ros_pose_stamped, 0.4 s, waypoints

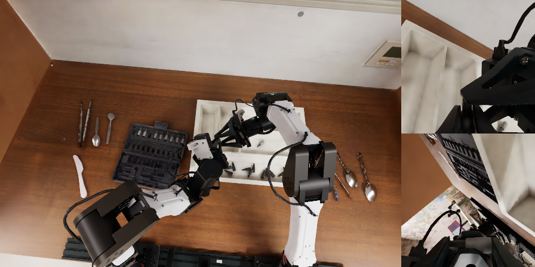R 375 -11 135, -32 86 -41, -40 -51 -76, 34. L 368 -2 132, 93 -21 -29, -2 -83 56, 11. Camera 58 35 845, 43 3 -90, 10 -99 2
right_pose: {position: {x: 0.3754, y: -0.0109, z: 0.1352}, orientation: {x: -0.833, y: 0.097, z: 0.246, w: 0.486}}
right_gripper: {position: 0.0336}
left_pose: {position: {x: 0.3676, y: -0.0020, z: 0.1320}, orientation: {x: 0.786, y: 0.161, z: 0.544, w: 0.247}}
left_gripper: {position: 0.0110}

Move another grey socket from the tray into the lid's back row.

right_pose: {position: {x: 0.3754, y: -0.0109, z: 0.1350}, orientation: {x: -0.832, y: 0.098, z: 0.247, w: 0.486}}
right_gripper: {position: 0.0436}
left_gripper: {position: 0.0048}
